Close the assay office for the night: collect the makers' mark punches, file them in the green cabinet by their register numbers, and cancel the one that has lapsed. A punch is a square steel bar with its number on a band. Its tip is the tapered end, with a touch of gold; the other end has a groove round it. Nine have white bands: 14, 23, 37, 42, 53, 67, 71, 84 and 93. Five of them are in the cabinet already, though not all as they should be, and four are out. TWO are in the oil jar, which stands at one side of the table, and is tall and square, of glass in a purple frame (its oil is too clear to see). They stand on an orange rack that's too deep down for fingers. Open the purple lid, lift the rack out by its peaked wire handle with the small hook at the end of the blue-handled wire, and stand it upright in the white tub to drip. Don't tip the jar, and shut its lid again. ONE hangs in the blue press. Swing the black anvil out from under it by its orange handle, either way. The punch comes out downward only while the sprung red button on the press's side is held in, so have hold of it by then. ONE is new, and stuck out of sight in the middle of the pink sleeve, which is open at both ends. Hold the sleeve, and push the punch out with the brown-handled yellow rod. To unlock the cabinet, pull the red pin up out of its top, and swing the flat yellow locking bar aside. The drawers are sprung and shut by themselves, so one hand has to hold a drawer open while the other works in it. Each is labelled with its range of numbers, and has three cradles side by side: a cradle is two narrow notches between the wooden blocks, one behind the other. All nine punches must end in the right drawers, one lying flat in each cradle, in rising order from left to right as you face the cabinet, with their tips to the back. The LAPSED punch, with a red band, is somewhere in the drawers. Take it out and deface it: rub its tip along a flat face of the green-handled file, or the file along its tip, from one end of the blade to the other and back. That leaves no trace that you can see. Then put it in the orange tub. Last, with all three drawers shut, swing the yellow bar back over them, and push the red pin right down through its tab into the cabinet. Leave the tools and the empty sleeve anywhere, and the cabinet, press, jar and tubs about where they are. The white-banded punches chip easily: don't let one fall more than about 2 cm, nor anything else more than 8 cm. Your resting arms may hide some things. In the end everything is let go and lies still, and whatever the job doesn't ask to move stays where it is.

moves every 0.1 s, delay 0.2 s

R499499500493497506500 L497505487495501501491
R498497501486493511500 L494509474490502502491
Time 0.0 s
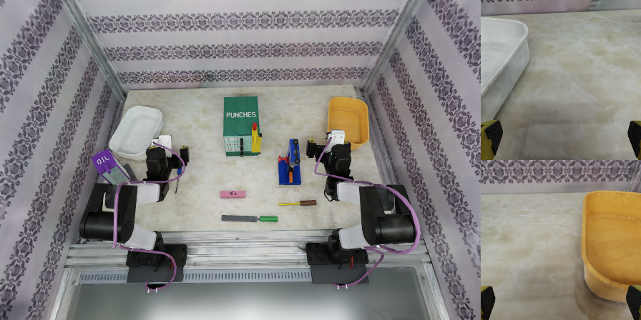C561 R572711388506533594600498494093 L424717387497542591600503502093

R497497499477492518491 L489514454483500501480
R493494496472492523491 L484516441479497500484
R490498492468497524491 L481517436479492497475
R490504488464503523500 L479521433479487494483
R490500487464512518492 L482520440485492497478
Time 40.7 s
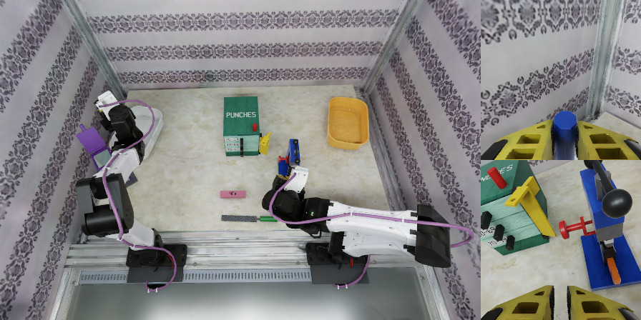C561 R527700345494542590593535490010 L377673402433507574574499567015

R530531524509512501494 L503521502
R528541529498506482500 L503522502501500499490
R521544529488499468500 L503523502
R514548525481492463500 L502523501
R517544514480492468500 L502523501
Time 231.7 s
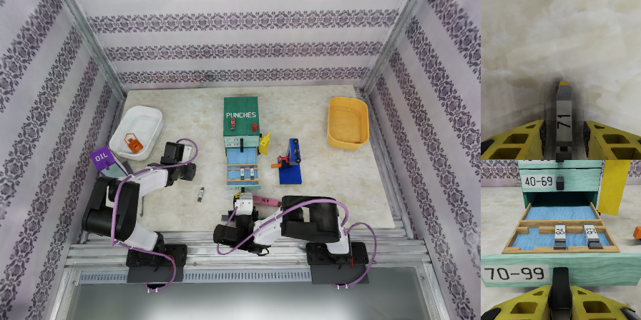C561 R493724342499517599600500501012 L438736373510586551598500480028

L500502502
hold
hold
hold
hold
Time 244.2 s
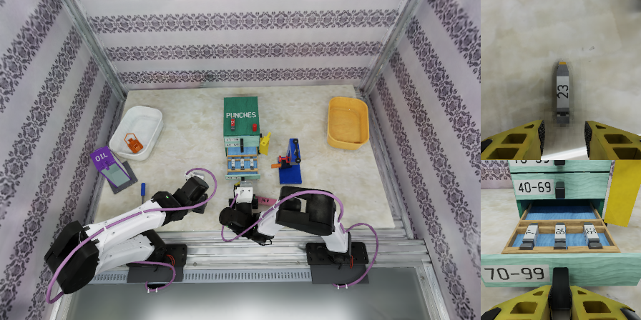C561 R493724352498517599600500502012 L452729340511586550598500479030

R488501550500493500490
R490504542500495499490
R492505532499496499490
R493505528499496498490
R496502523500499499490
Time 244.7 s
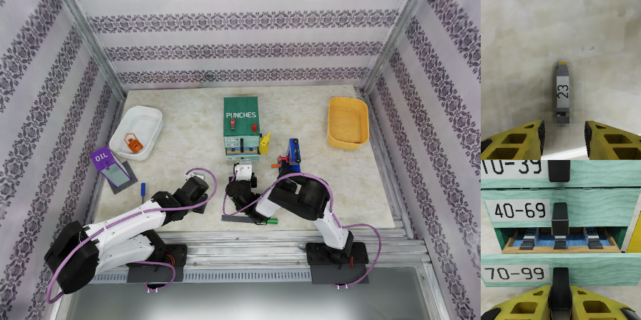C561 R493724374498517598600500502012 L452729340511586550598500479030

R498499520500501500490
R498499515
R498499511
R498500508
R498500508
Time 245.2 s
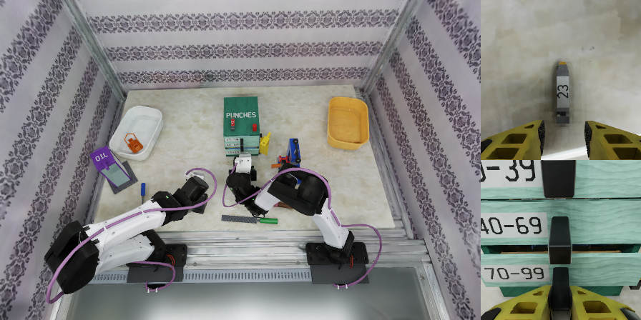C561 R493724380498518598600500502012 L452729340511586550598500479030

R498500508
R498500508
R498500506
R498500503
hold
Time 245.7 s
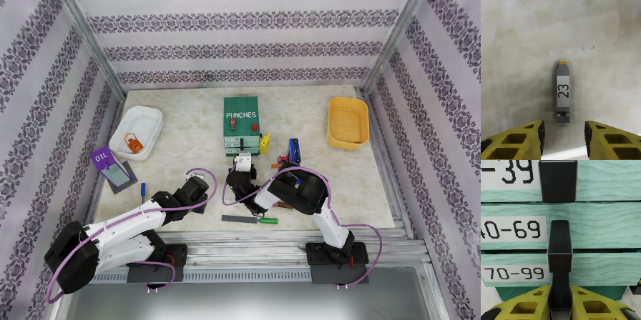C561 R493724381498518598600500502012 L452729339510586550598500479030

hold
hold
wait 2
R500500499500500500521
R500500499500500500521
R500500499500500500517
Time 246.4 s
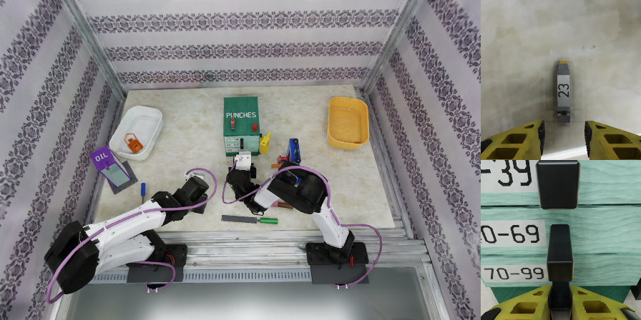C561 R493724382499518598600500501013 L452729339510586550598500479030

R500498499
R500497499
R500498499
R501488499500500498500
R502478499499500497500
R502470499499499496500
R502460499499499497500
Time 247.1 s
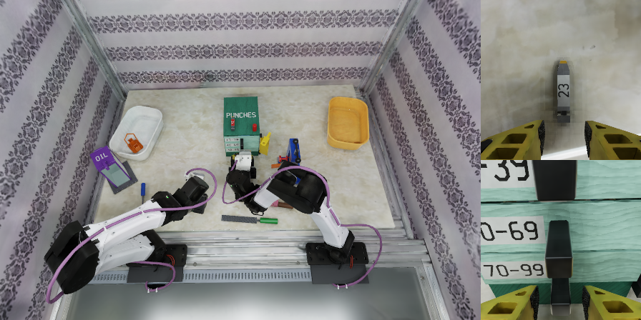C561 R493725382499519598600500501031 L452729339510586550598500479030

R502456500
R502459500499499497500
R500464502500499499500
R499466503502499502500
R499475503
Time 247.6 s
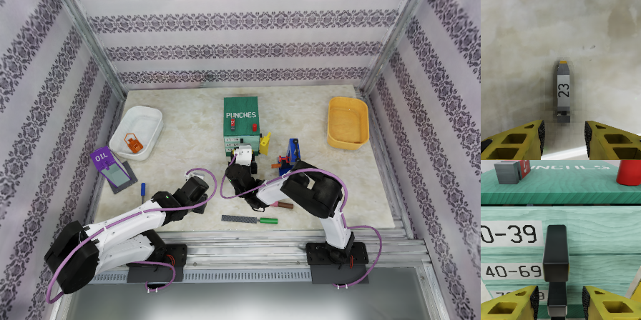C561 R493713382499520598600499501031 L452729339510586550598500479030

R500481502
R500484501
R500483501
R500483501
R500483502
R499485501
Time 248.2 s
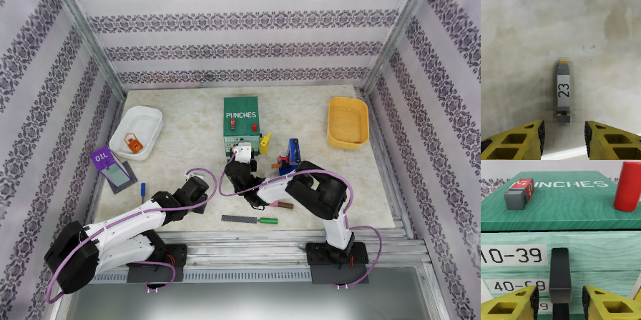C561 R493710382499519598600500501031 L452729339510586550598500479030

R499491501
R499498501
hold
hold
R501501501500500500468
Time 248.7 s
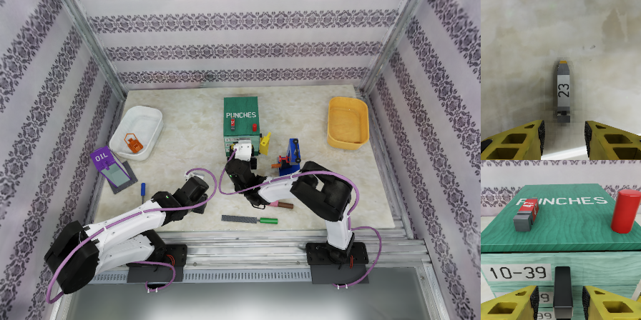C561 R492706382498518598600501502031 L452729339510586550598500479030

R501501501500500500468
R500501501500500500488
R500500501500500500489
R500500501500500500489
R503504488500501500490
R507507476500503500490
R510507460500504500490
R515508446500506500490
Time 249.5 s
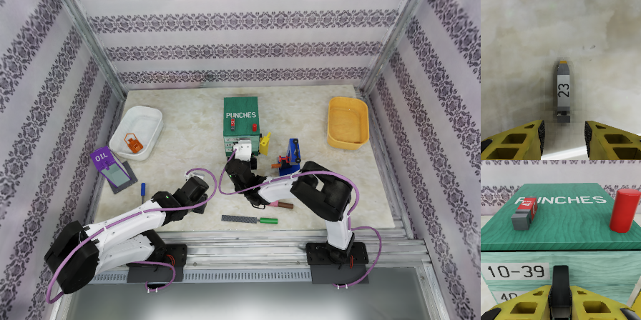C561 R493706382498518598600500502012 L452729339510586550598500479030

R517508438501506499490
R518508436501507498490
R518507438501506498490
R518506440502506497490
R515503450502505498490
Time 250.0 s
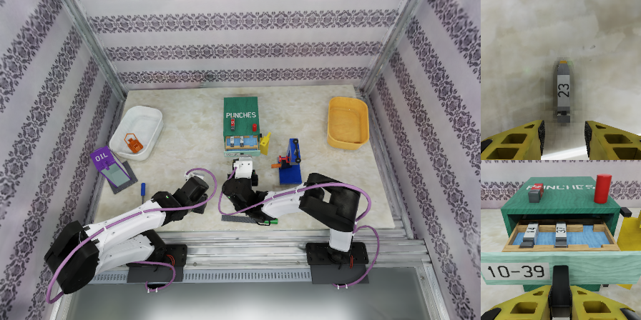C561 R493706364498518598600500502012 L452729339510586550598500479030

R512501459503504499490
R511500467503503499490
R510500472503503500490
R506500476502501500490
R501500478500500500490
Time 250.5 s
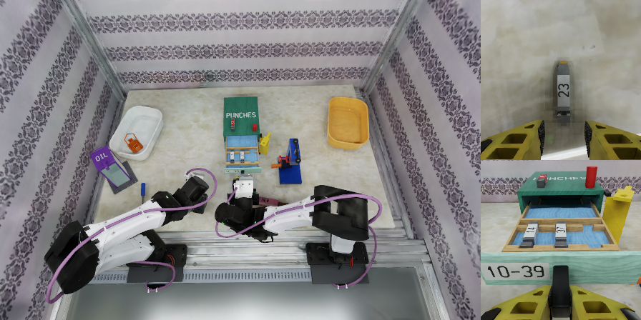C561 R493706349498518598600500502012 L452729339510586550598500479030

R501500484
R501500488
R502500491
R501500492
R501500493
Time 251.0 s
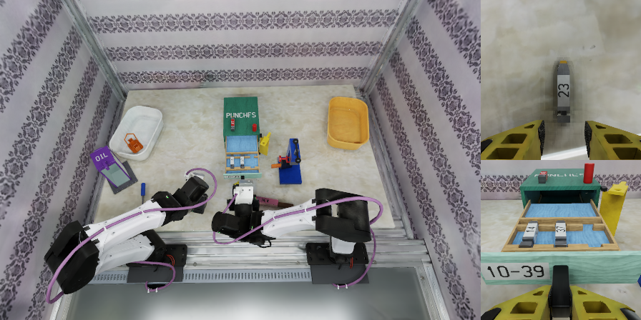C561 R493706344499519598600500502012 L452729339510586550598500479030

R501500493
R501500494
R501500495
R501500497
R501500498
